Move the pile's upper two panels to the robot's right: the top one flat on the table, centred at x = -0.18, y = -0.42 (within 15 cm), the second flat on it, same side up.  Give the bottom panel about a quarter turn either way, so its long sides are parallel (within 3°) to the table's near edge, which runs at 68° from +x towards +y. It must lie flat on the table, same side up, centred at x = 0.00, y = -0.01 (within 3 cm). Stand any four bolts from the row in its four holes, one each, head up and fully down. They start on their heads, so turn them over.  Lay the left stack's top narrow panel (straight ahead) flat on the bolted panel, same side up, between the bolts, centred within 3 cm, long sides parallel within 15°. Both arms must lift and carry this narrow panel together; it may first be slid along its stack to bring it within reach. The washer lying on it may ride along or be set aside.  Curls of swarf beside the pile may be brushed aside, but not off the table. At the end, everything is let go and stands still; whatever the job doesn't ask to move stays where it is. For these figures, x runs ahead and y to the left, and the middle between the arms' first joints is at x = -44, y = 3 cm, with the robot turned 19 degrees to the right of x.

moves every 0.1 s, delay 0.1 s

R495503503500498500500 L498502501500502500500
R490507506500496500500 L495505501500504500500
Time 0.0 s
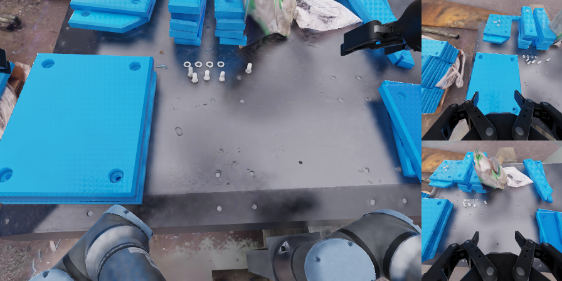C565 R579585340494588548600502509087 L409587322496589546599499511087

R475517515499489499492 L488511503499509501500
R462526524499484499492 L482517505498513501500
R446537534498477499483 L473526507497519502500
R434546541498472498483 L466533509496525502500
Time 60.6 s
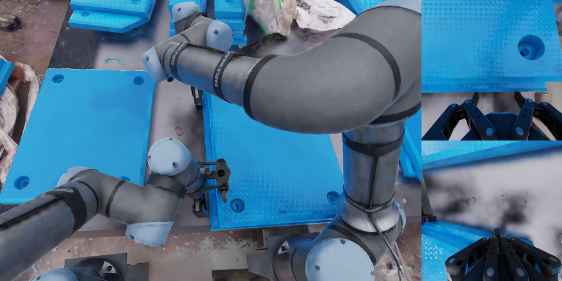C565 R502684367514592463493538592000 L508685291525597498508496400087

R518498501 L522498502
R520498501 L524498502
R523499501 L529499502
R523499501 L530498503
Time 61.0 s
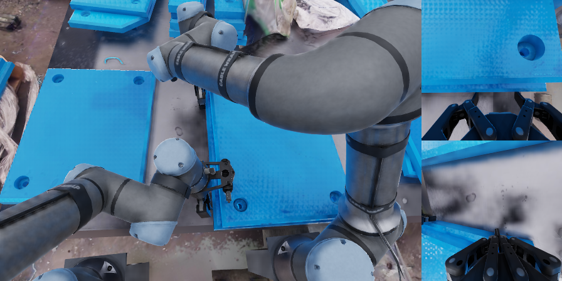C565 R504684367513592463493538592000 L511685291525597498508496400087

R525498501 L527497503
R526497501 L528498503
R528498500 L533498503
R529498500 L533498503
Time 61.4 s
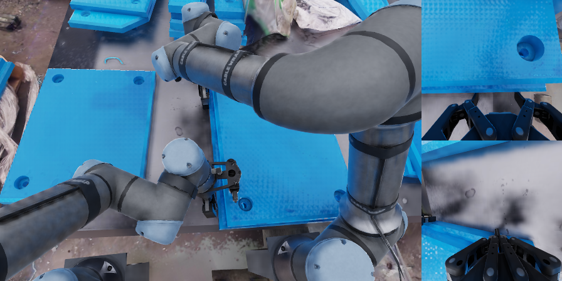C565 R508685367513592463493538592000 L515685291525597498508496400087

R526497501 L529498503
R524498501 L525498502
R522498501 L523498502
R521499501 L522498502
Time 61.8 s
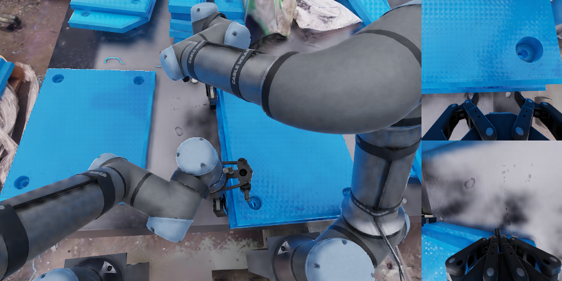C565 R514685367513592463493538592000 L521685292525597498508496400087

R521499501 L521499502
R521499501 L521499502
R521499501 L521499501
R521498501 L521499501
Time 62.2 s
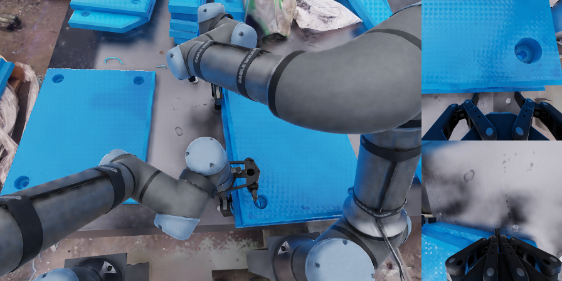C565 R518685368513592463493538592000 L526685292525597498508496400087

R521498501 L521499501
R520498501 L521499501
R520499501 L521499502
R520499501 L521498502
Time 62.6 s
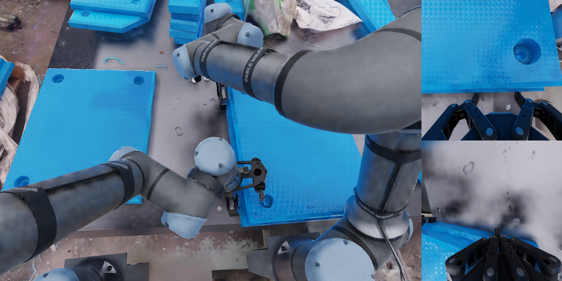C565 R522685368513592463493538592000 L530685292525597498508496400087

R521499501 L522498502
R521499500 L522498501
R521499500 L522498501
R521499500 L521499501
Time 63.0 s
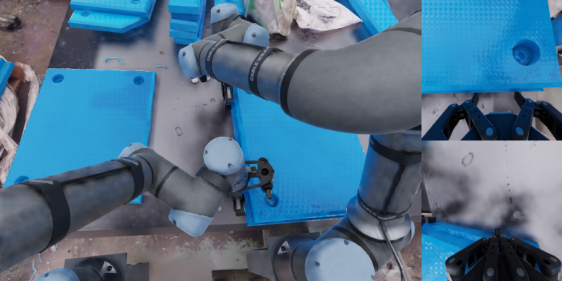C565 R527685368513592463493538592000 L534685292525597498508496400087

R511494500 L512495501
R505491500 L507491501
R501476500 L503475501
R498461501 L501460502
